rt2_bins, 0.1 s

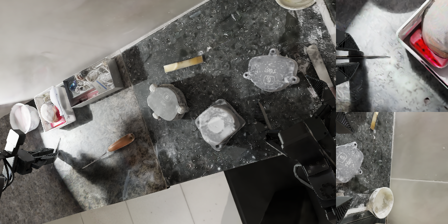R 279 -216 165, 83 14 -54, 16 -99 -2, 103. L 334 665 17, 0 0 -100, -71 -71 0, 21. Camera 246 -295 851, 9 45 -89, -31 -83 -46

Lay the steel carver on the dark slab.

0 128 128 128 128 128 128 0 128 128 127 128 128 128 203
